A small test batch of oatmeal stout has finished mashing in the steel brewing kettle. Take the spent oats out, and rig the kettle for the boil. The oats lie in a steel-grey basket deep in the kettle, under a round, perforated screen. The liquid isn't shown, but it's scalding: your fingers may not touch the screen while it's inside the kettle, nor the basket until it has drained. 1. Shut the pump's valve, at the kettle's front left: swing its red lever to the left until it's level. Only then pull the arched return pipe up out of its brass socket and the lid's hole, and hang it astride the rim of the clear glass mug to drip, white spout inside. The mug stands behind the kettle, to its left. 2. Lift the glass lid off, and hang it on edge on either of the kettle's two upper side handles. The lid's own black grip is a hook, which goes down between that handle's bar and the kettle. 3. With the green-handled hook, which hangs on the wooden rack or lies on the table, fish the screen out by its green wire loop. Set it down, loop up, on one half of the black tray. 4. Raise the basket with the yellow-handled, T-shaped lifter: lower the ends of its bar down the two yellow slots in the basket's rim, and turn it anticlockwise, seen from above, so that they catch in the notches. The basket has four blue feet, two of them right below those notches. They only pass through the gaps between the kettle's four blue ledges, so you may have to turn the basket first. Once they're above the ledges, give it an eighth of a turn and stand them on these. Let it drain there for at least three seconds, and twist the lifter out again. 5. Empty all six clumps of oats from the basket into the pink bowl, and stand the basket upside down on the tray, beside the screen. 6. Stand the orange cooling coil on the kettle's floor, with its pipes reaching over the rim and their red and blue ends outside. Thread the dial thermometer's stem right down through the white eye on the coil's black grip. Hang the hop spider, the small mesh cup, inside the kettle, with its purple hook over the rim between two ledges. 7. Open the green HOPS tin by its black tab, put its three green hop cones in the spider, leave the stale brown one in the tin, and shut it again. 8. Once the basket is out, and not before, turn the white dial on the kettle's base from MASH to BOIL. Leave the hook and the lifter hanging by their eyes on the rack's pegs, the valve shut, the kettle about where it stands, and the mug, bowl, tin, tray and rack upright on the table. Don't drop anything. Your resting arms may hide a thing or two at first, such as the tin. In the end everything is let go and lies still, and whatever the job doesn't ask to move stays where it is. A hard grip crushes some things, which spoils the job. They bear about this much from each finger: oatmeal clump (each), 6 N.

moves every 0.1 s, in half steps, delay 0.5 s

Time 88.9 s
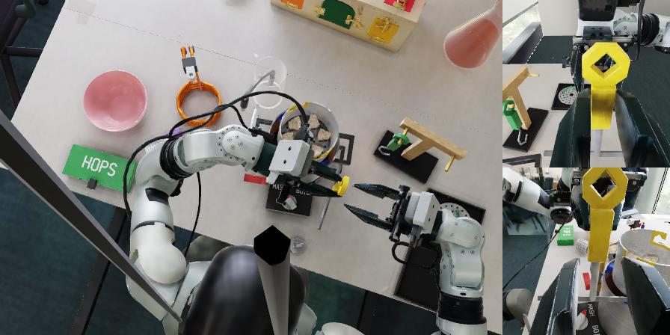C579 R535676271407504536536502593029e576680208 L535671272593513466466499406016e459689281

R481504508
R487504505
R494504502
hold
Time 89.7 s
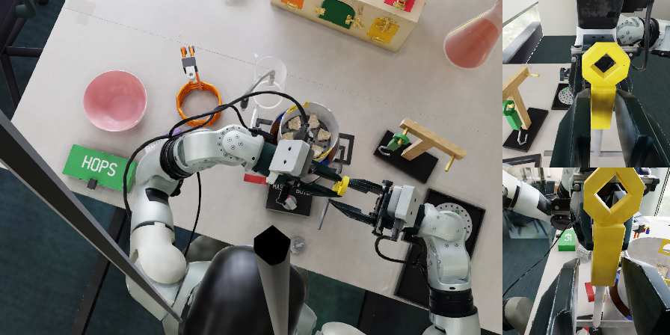C579 R530676273406503535535503594029e575681211 L535671272593513466466499406016e459689281

R500502500500500500485
R500502500500500500485
hold
hold
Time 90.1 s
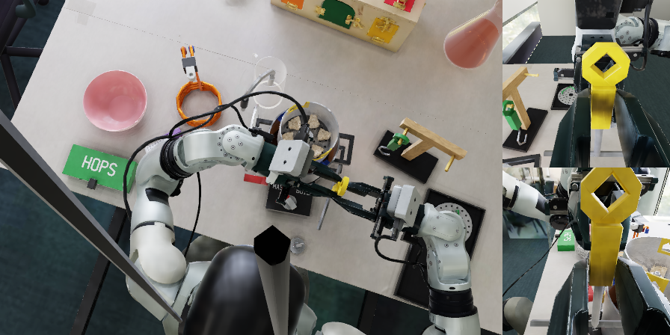C579 R530676273406503535535504593016e575682211 L535671271593513466466499406016e459689281

hold
hold
L500498500500500500514
L500498500500500500514
L500498500500500500512
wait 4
L486500503
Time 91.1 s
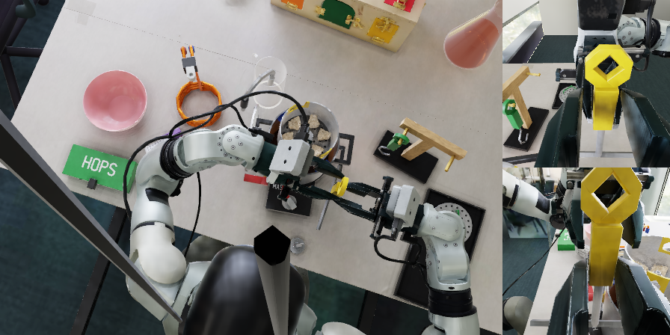C579 R530676273406503535535503594016e575682211 L535671272593513467467499406027e459689281

L473498509
L455494516
L444492516
L450490514
L460490508
R507506508500510500490 L478492500
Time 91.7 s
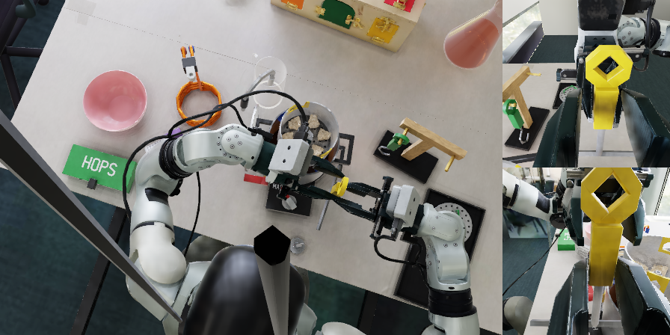C579 R530676273406503535535503594016e575682211 L534671272593513467467499406028e458689281

R517514515502520499490 L489498500
R536526531504538498490 L497500497
R551534540507552497490
R566542544509564496490
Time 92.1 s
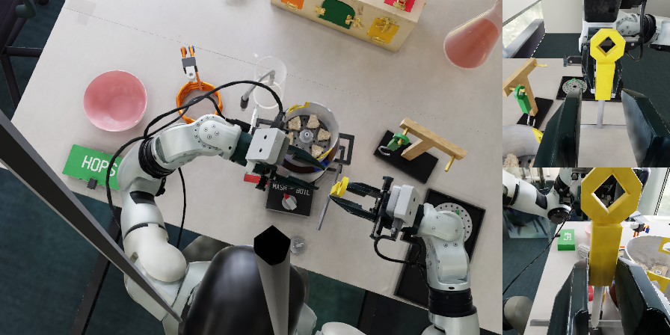C579 R530676273406503535535503594016e575682210 L526670276594514467467499406028e451688280

R569544543511568495490
R572542538511570495490
R571542531509570496490
R571542525507568495490
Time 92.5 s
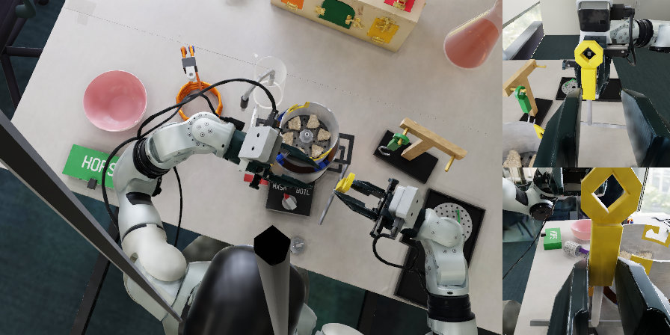C579 R534680277413503549549505587016e575683207 L524669276593513467466499406028e450688280

R570540519507566495490
R571540510505566496490
R571540505506566498490
R569538500503566497490
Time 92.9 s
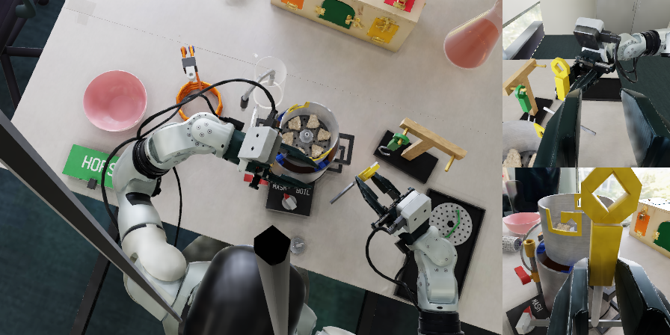C579 R547690284440503580580504560016e572687200 L524669276593513467467499406028e449688279

R569538495501566497490
R570540491497566499490
R571540488498566501490
R569536489496562500490
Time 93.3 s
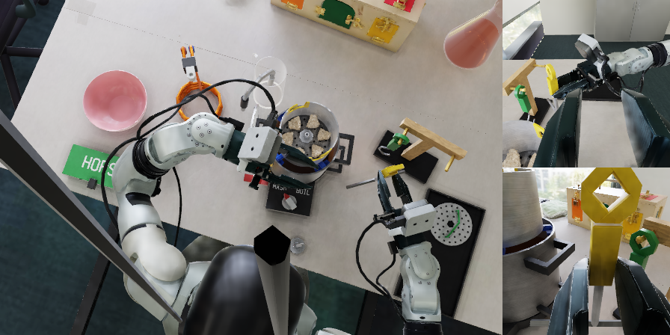C579 R561699287478502598598503522016e567693195 L524669276593513467466499406028e449688279

R567532490496560500490
R545522494495542498490e478528520
R526516496497526497490
R510506498498510496490
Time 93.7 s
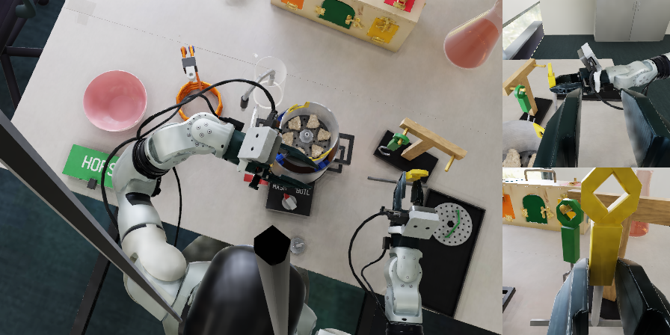C579 R575705287520501598598504480016e562699194 L524669276593513467466499406028e449688279

R502496499
R496496502
R494494502
R493496503
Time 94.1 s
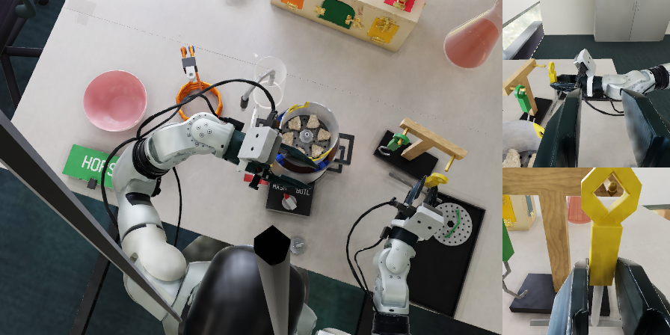C579 R587711285550504587587505450016e558704197 L524669276593513467466499406028e449688279

R493496503
R494496502
R494496502
R494498502
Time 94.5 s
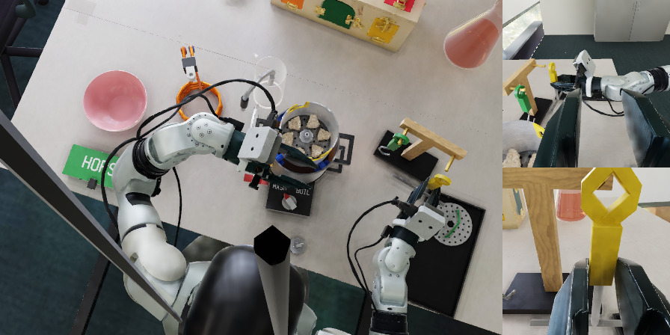C579 R588711285553505585585504447016e557705198 L524669276593513467466499406028e449688279

R496498502
hold
hold
hold
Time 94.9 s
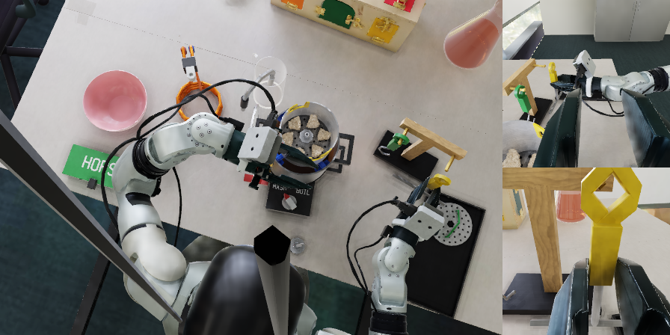C579 R588711285553504585585503447016e557705198 L524669276593513467466499406028e449688279

hold
R506498508
R511496517501498502490
R515500520
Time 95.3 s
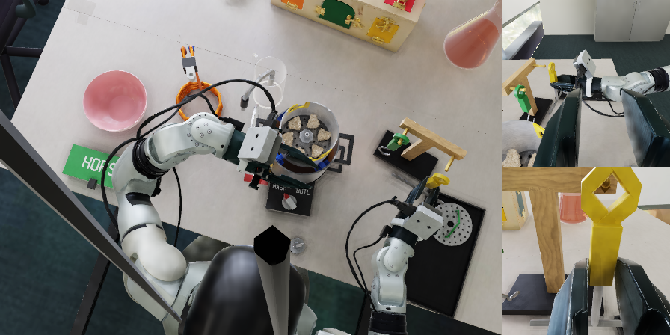C579 R587711285552504585585503448016e557705198 L524669276593513467466499406028e449688279

R517508515
R519506514
R516506513
R510504509
R508504510
R509504511
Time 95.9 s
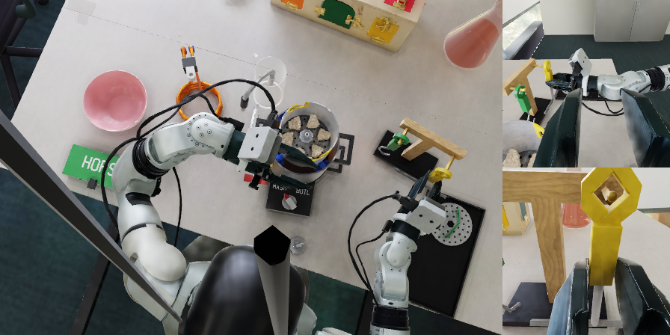C579 R588709288551502586586503449016e558705200 L524669276593513467466499406028e449688279

R509504511
R505508507
R502512504
R501512502
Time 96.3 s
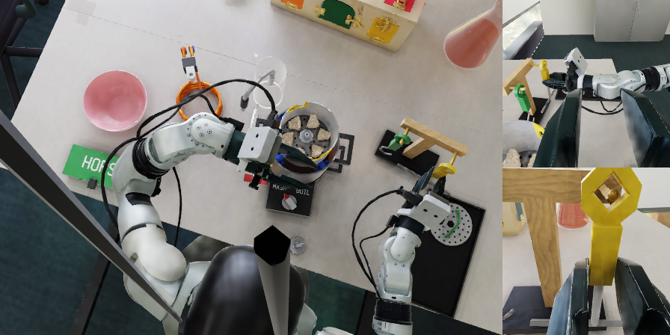C579 R590710290551503586586503448016e559705203 L524669276593513467466499406028e449688279

R501510502
R500508500498500501514
R498508501498500501514
R498506501498500501512
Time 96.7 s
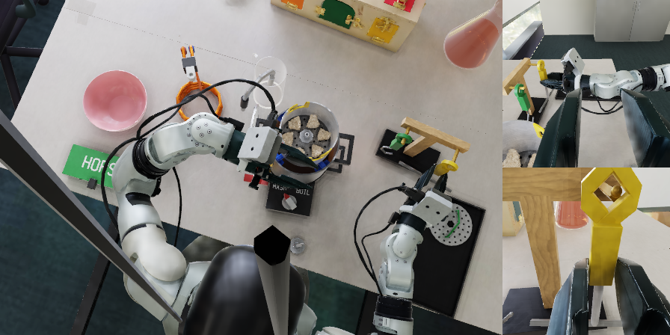C579 R591710291552503586586503448016e559705204 L524669276593513467466499406028e449688279

R500506500
R502504499
hold
hold
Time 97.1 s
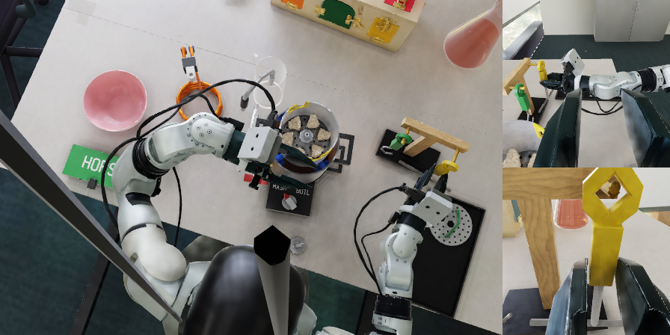C579 R591711291552503586585504448027e559706205 L524669276593513467466499406028e449688279

hold
hold
hold
hold
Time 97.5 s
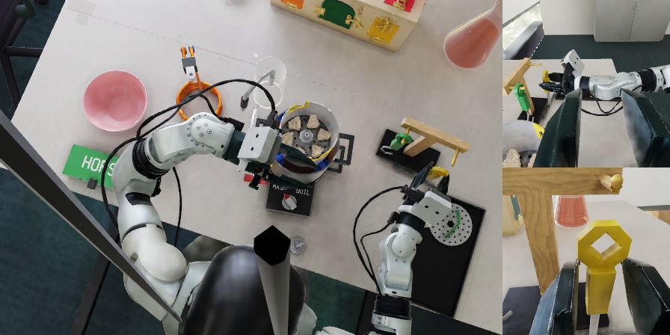C579 R592711291552503585585504448028e558706205 L524669276593513467466499406028e449688279

hold
R500500500500500500472
R500500500500500500472
R500500500500500500474
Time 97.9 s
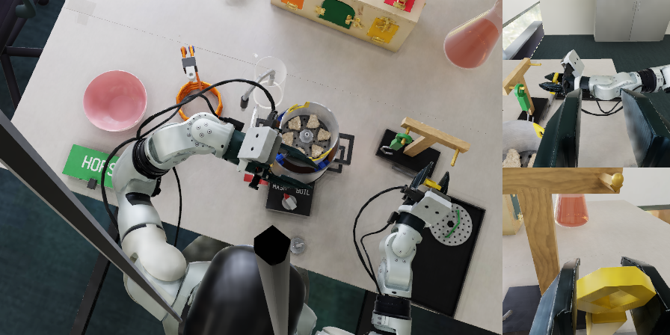C579 R591712291552504585585504448028e558706205 L524669276593513467466499406028e449688279

R500500500500500500474
R500500500500500500474
hold
hold
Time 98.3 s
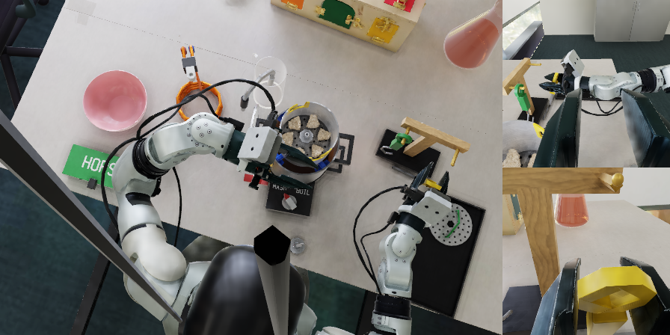C579 R591712291552504585585504448027e559706205 L524669276593513467466499406028e449688279

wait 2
R500486500
R501472502496500502490
R503470503488498507490
R508476503479498513490
R508488503472496516490
R508492503470496517490
R507494501470498517490
R507494501470498517490
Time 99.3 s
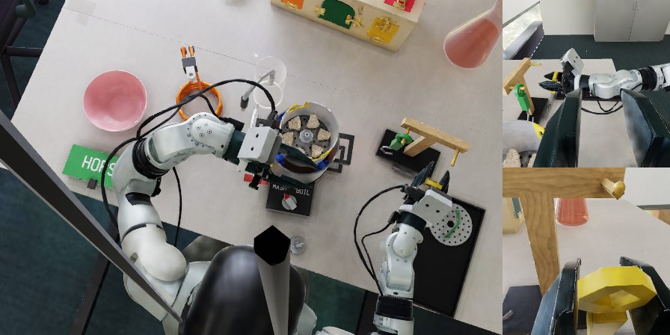C579 R592710291551506586586502448027e560705205 L524669276593513467466499406028e449688279

R508496503477498514490
R509498505485498511490
R511502506492502506490
R513498510
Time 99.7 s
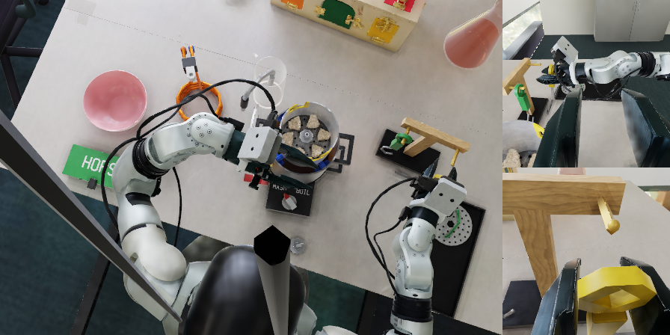C579 R593708292548523584587500450027e565700206 L524669276593513467466499406028e449688279

R510496509
R507500506
R503498503
R503496501
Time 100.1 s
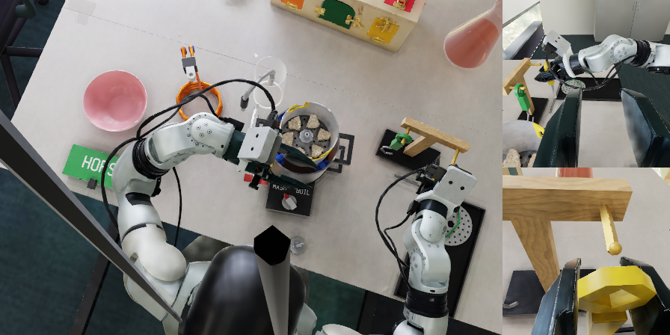C579 R593708294545537581588500452027e569696210 L524669276593513467466499406028e449688279

R503494501
R503494501
R503496501
R503496501
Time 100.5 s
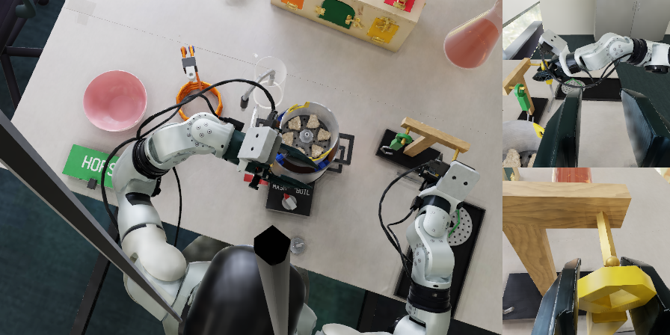C579 R595708295545539580587499451027e569695212 L524669276593513467466499406028e449688279

R503496501
hold
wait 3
R502500506
R507502512
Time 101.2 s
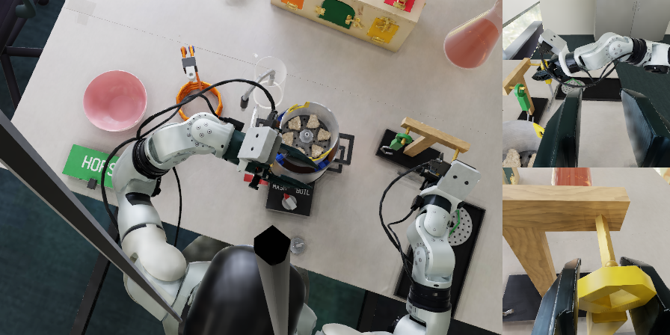C579 R595708295545538580587500451027e569695212 L524669276593513467466499406028e449688279

R507504517
R507506517
R504506509
R504504509
R504504509
R502506510
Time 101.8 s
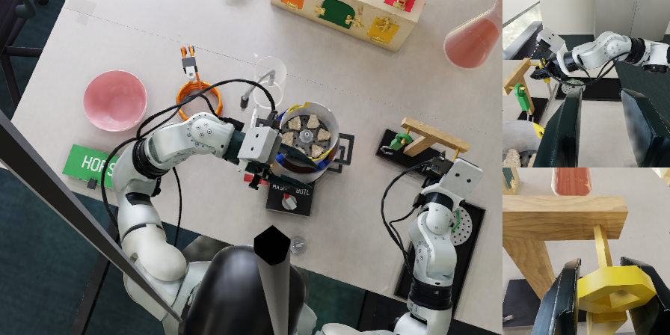C579 R596707296545538581587501451027e569695213 L524669276593513467466499406028e449688279

R500512506
R500510504
R499504503
hold
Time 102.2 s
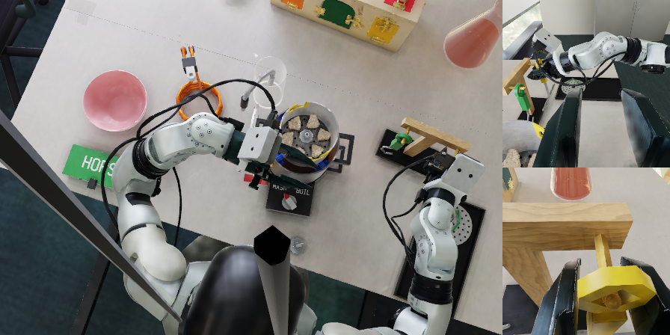C579 R597707298545538580587501451027e569694216 L524669276593513467466499406028e449688279

hold
hold
hold
R498500501500498500517
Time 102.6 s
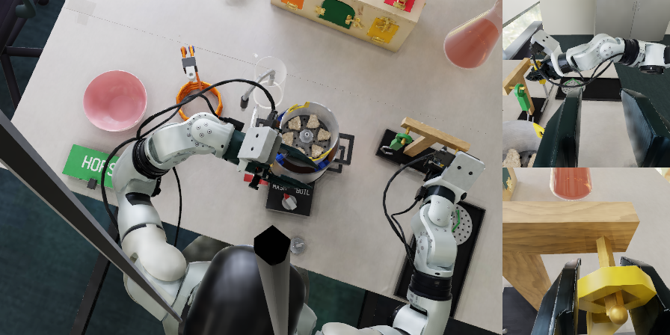C579 R597709299546539580587501451027e569695216 L524669276593513467466499406028e449688279

R498500501500498500517
R498500501500500500514
hold
hold
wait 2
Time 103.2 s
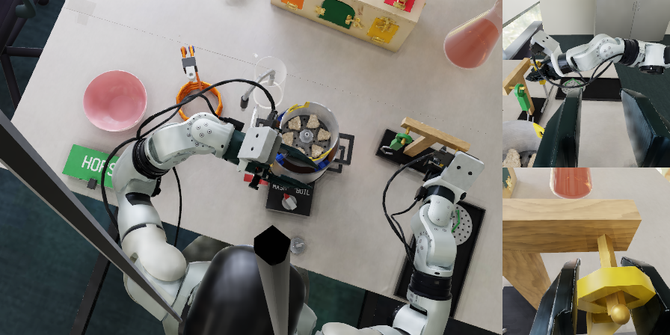C579 R597709299545539580587500451034e569695216 L524669276593513467466499406028e449688279

hold
hold
hold
hold
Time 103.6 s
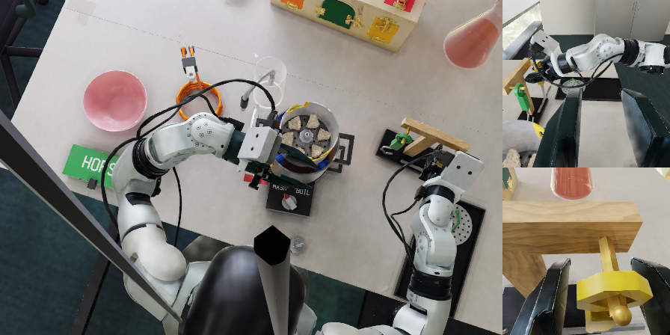C579 R597709299545538581587500451042e569695217 L524669276593513467466499406028e449688279

hold
hold
hold
hold
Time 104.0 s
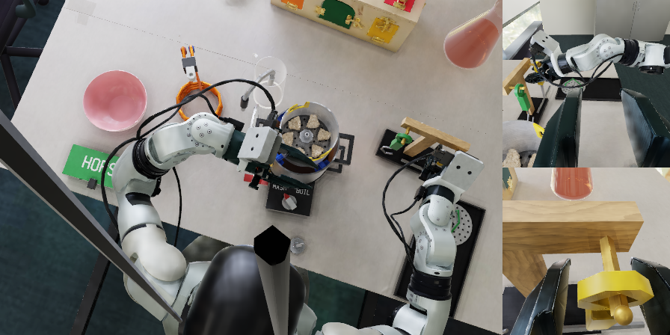C579 R597709299545538580587500451042e569695216 L524669276593513467466499406028e449688279

hold
R495498489 L501504517502498504500
R491498478 L502508536506498508500
R480494456 L502516573510492520500
R477488443 L502522599511488528500
R471474439 L500532626512482540500
R471462440 L497540640513480547500
R477462453 L497552629512478551500
R484472466 L497564609508478551500
